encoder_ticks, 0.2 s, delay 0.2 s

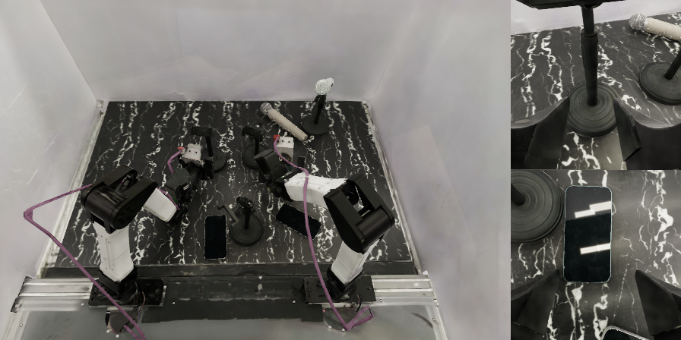R joints 34 98 51 -3 37 29, 369 -158 68, 77 -20 -61, -19 -98 9, 91. L joints -32 112 33 77 -17 0, 418 106 102, 97 -26 -3, -26 -97 0, 52. Camera -177 -42 939, 54 -3 -84, -2 -100 2
2436,3159,2627,2019,2466,2380,91,1689,3321,2422,2925,1857,2043,52

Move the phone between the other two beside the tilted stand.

2427,3212,2627,2101,2458,2374,91,1698,3343,2463,2909,1865,2044,52
